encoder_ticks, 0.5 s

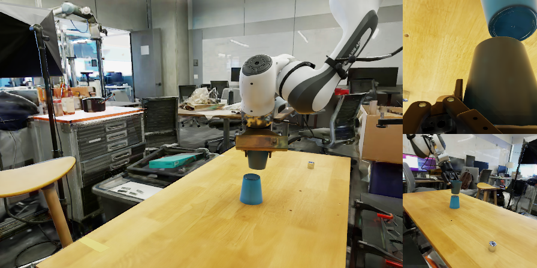R joints -17 8 33 -133 -54 126 126, 512 20 155, 17 -56 -81, 95 30 -2, 72. Camera 246 815 406, 51 -84 -21, -86 -51 -2
1855,2138,2421,530,1439,3485,3477,72

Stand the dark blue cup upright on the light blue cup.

1901,2200,2425,569,1366,3426,3551,32
